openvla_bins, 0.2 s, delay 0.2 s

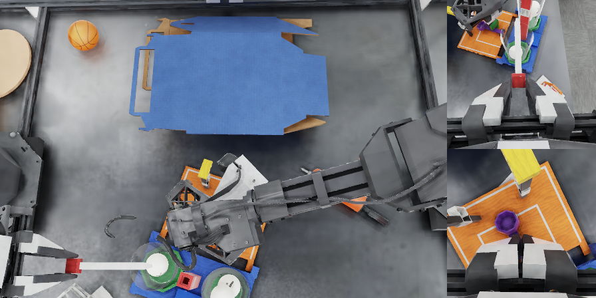R -7 126 737, 21 11 97, 70 68 -23, 0. L -228 173 593, 72 22 66, 0 95 -31, 20. Camera 781, -2 -30 -95

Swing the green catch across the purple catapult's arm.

128 128 128 128 128 128 0 128 128 128 128 128 128 23
